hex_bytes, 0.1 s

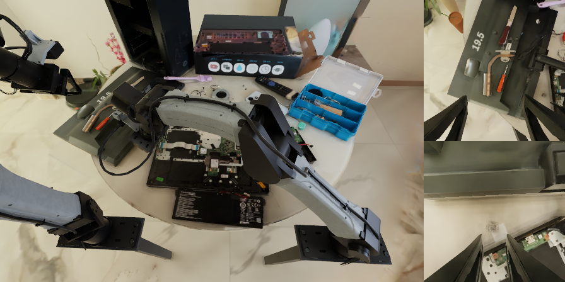R -219 509 349, -39 90 21, 48 0 88, 31. L -416 347 420, 6 87 49, 99 0 -13, 71. Camera 556, -2 82 57, 100 3 0

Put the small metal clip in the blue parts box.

7FB7FC822800800800ADF800800800800800800484
